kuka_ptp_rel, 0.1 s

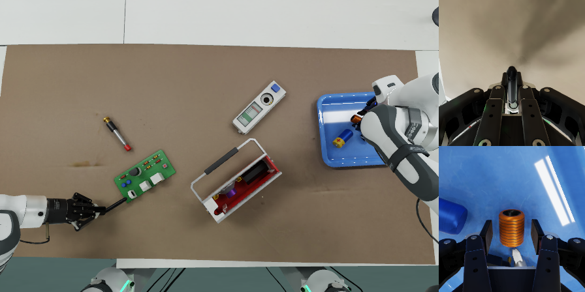R joints -10 24 1 -106 -1 131 -72, 634 -507 24, 0 1 -100, 90 -44 0, 48. L joints -16 -20 32 -159 -29 118 -92, 307 394 44, -11 -64 -76, 74 46 -49, 13. Camera 440 -9 867, 11 1 -99, 1 -100 0

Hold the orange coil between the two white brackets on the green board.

R: PTP_REL {A1 0.01, A2 -0.03, A3 0.03, A4 -0.06, A5 -0.02, A6 0.03, A7 0.05}
R: GRIP(48.4)
L: GRIP(0.0)
